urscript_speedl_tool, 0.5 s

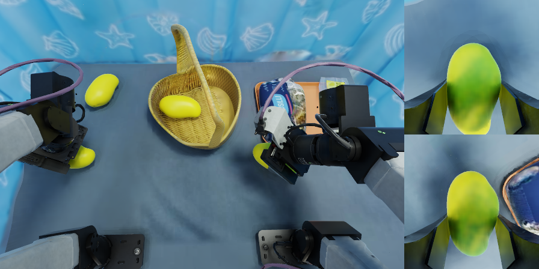R 183 496 149, -44 85 28, 50 -3 86, 57. L -337 515 167, -61 79 9, 19 5 98, 63. Camera 558, 1 92 39, 100 -1 0

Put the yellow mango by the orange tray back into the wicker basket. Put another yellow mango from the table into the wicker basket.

speedl(in_tool([0.104, 0.035, -0.013, -0.18, 0.23, -0.05]), a=5) # right
rq_move(204) # right
speedl(in_tool([0.009, 0.021, -0.025, -0.21, 0.00, 0.21]), a=5) # left
rq_move(189) # left
